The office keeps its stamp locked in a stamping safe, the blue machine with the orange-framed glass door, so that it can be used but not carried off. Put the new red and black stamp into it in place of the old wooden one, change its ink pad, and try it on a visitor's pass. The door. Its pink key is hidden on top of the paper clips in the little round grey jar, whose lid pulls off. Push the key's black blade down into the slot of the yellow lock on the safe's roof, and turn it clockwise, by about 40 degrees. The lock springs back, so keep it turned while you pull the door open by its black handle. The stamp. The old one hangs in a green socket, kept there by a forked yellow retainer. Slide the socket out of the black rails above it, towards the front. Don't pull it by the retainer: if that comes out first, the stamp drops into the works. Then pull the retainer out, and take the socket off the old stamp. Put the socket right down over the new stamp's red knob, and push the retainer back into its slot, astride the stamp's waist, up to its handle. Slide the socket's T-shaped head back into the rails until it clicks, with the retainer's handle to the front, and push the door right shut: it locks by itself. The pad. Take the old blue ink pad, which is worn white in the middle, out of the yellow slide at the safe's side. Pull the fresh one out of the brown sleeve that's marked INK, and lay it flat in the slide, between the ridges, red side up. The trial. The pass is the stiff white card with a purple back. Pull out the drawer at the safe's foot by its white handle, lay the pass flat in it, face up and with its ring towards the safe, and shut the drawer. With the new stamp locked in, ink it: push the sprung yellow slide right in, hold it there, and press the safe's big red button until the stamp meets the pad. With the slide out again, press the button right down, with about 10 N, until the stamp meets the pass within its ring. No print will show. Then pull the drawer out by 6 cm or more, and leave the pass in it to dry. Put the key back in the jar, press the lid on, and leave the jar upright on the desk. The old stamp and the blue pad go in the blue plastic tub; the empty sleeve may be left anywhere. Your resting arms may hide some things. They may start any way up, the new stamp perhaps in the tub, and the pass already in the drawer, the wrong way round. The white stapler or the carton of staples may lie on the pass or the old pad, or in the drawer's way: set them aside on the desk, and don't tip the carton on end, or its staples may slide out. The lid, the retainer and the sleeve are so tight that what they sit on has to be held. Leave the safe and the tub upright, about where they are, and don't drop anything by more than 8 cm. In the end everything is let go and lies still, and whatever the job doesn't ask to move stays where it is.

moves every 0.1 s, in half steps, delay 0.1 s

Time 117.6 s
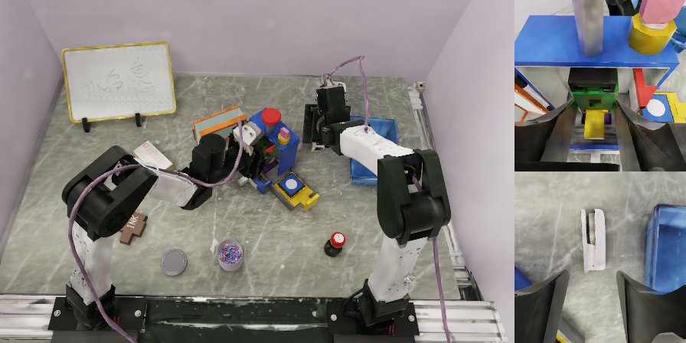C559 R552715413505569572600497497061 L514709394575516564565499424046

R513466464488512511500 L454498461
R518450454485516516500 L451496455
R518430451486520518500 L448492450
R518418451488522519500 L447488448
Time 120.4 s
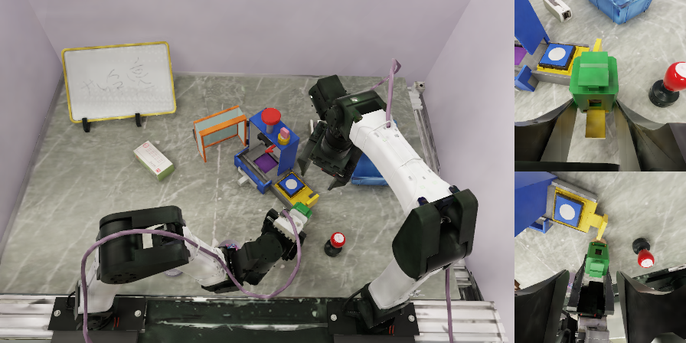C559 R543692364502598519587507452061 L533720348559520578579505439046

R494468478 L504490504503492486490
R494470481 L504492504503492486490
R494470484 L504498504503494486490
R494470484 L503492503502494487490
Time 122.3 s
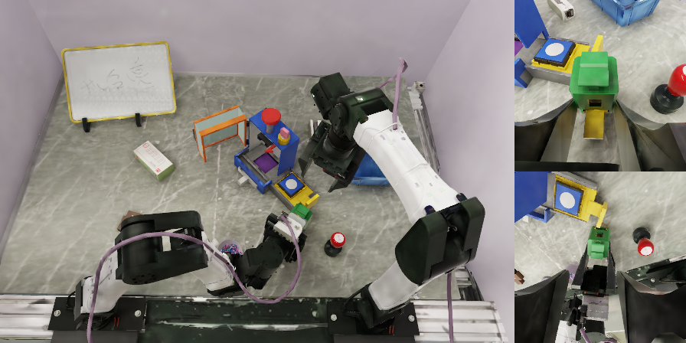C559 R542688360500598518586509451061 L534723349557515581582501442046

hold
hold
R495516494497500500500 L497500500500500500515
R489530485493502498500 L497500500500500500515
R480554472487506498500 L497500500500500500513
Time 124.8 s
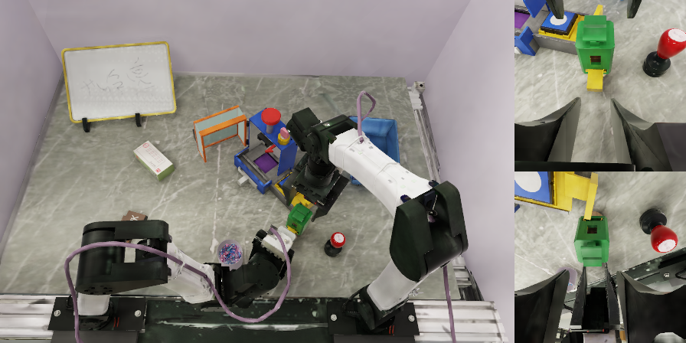C559 R536706351503600502583499444061 L525722336555528579582500443038

R500496500 L492498494496500504500
L494494497
L496492496
L497490497
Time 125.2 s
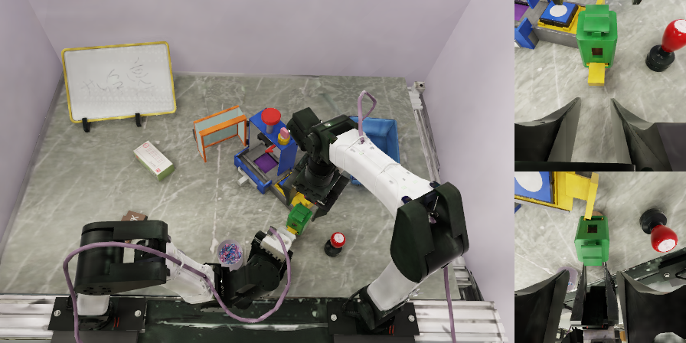C559 R536706351502600503583500444061 L524723335554531578582500443038

L496490498
L496490498
L497494500
hold
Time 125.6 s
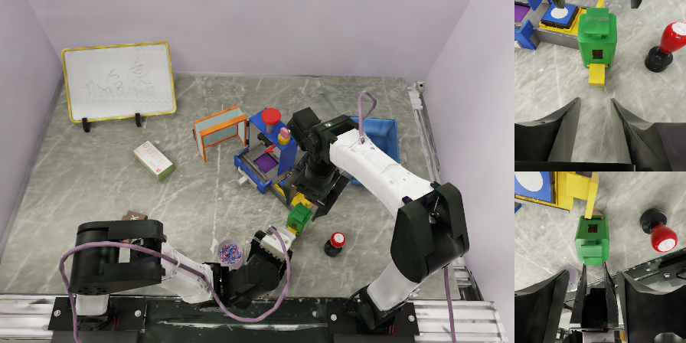C559 R536706351502600503583500444061 L524722335554531578582500443038

L499506499
L499506499
L500504500
hold
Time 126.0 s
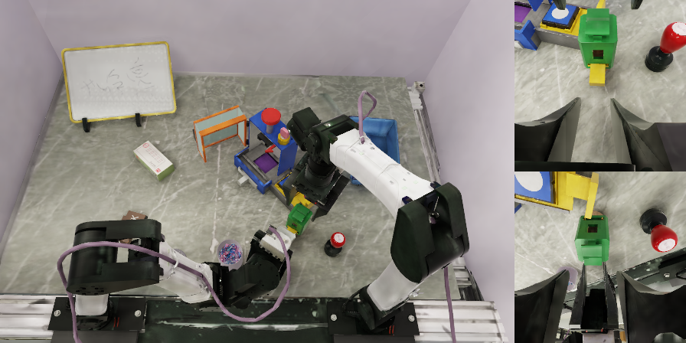C559 R536706351502600503583500444061 L524722335554531578582500443038

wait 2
R501516501
R500530503
R500544503
R497548508
R495550513 L508504509
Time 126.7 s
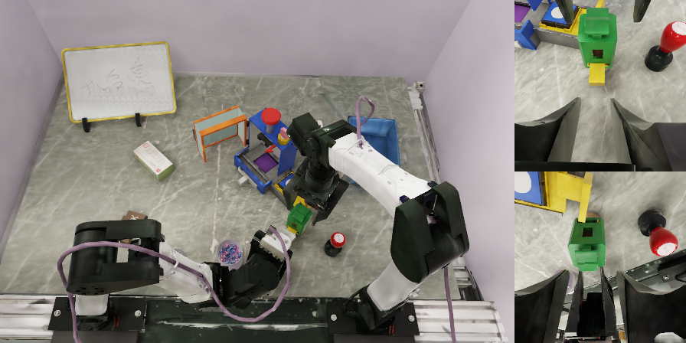C559 R536711349503600502583498444061 L524722335554531578582500443038

R494552514 L515506519499502501500
R494556514 L523506528
R495556513 L527508532
R505558509 L530502532
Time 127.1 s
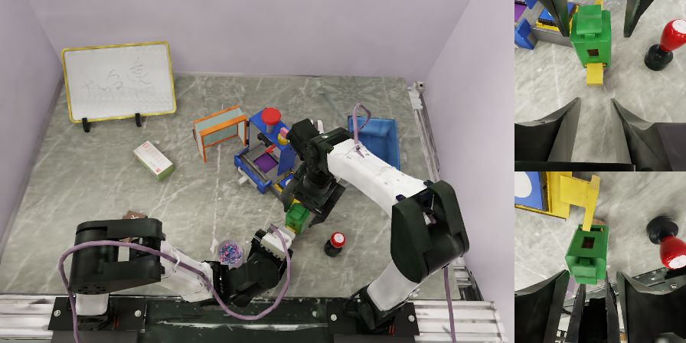C559 R533714351497600506583506444061 L525723336555533577582500442038

R518562499495500488500 L530498527
R529562493489500483500 L530494524
R536564486487500480500 L529494525
R542562481484500474500 L524496524
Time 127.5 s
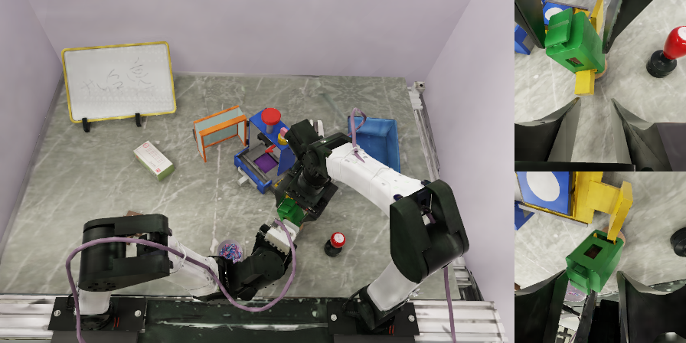C559 R530718354491599510582513444062 L527724339555533577581499442038

R544552476486500475500 L523496525
R537536485488498478500 L524496524
R537538485488498478500 L526494525
R537538485488498478500 L522492521
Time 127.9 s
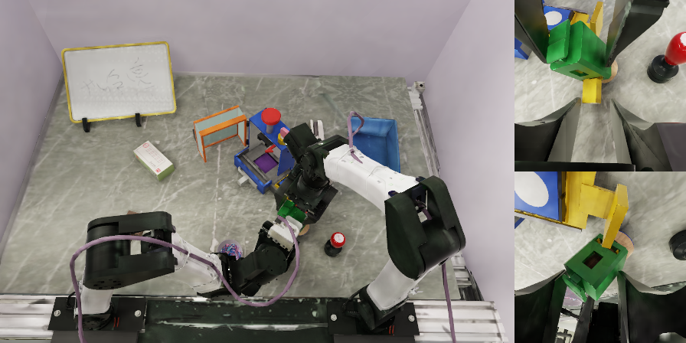C559 R531719353493599508582511443063 L528724341555534577581500442038

R537536485488498478500 L518494516
R537536485488498478500 L515494513
R537536485488498478500 L514494512
R537536485488498478500 L514494512
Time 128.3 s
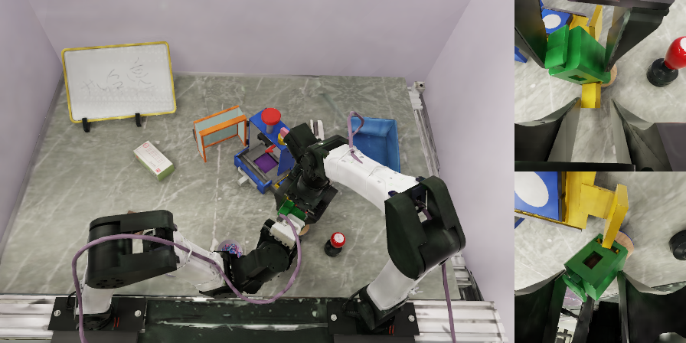C559 R531719353493599508582511443063 L529724341555534576581499442038

R537536485488498478500 L514494512
R537536485488498478500 L512494510
R537536485488498478500 L507496507
R537536485488498478500 L503498503
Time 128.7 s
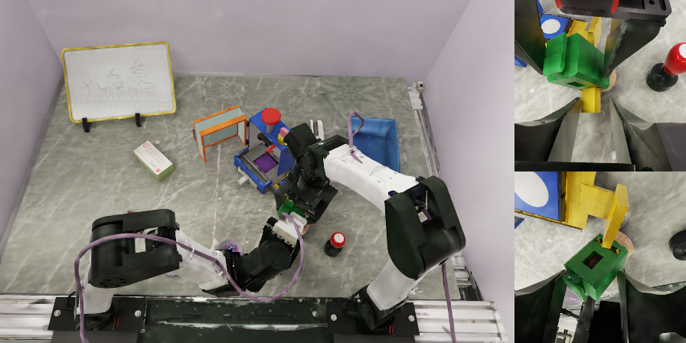C559 R531719353493599508582511443063 L531723343555533577581500442038

R537536485488498478500
R537536485488498478500
R537536485488498478470 L501498501501500499471
R537536485488498478470 L503498500501500499471
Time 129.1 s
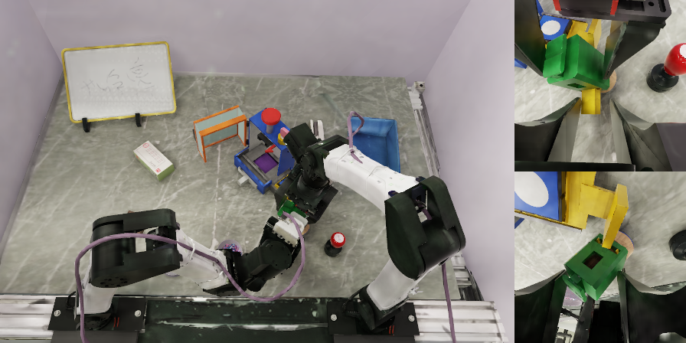C559 R531719353493599508582510443063 L530723343554533577582501442034

R537536485488498478471 L504498499500500497480
R538536482487500480490 L507498496499502496486
R538536482487500480490 L506498497499502496486
R538538482487500480490 L506498497499502496486
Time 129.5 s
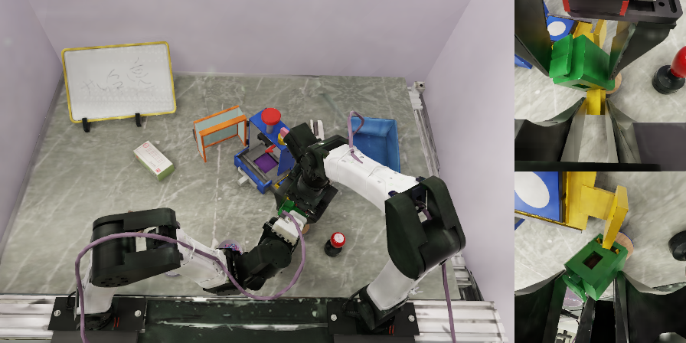C559 R531719353493599508582510444063 L530724344553532578582502443024

R538536482487500480490 L506498497
R536536483487500480490 L506498497
R538536482487500480490 L504498496
R538538482487500480490 L504498496
R538538482487500480490 L504498496
R536536483487500480490 L504498496
R539538486487500480490 L499498490
R542536489487500480490 L495498483
R544538492487500480490 L488498475
R544538495487498480490 L484498468
R541536492487498480490 L476500459
R539536492490498480490 L470500452
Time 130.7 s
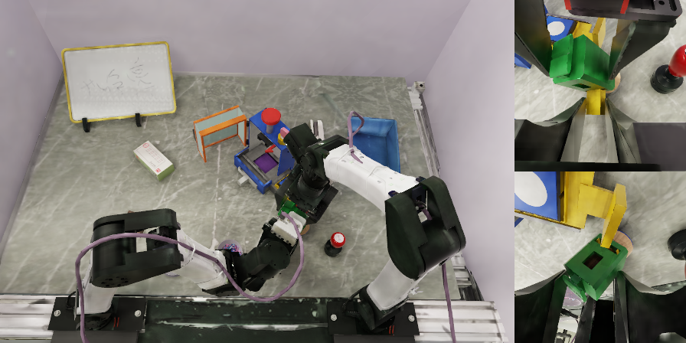C559 R531719353493599507582510444063 L530723344554531578582501443024

R537538490491500478490 L461500443
R537538493494500478490 L457500439
R538538495495500477490 L463498450
R537536493494500478490 L469492460
